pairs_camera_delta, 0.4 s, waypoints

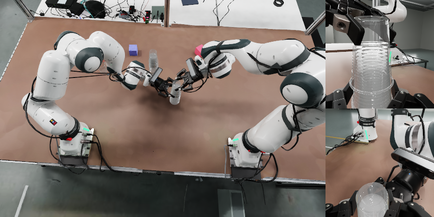R 75 -136 1063, -82 40 41, -25 -89 38, 54. L 87 -102 1139, 87 47 -15, -49 80 -34, 67. Camera 1124, 1 -39 -92

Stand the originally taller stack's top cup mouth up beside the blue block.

R: position x=+1 y=-1 z=-5 rotation rx=-0.2 ry=+0.0 rz=+0.4 grip=-1 | L: position x=-3 y=+0 z=+3 rotation rx=+0.2 ry=-0.4 rz=+0.2 grip=-1
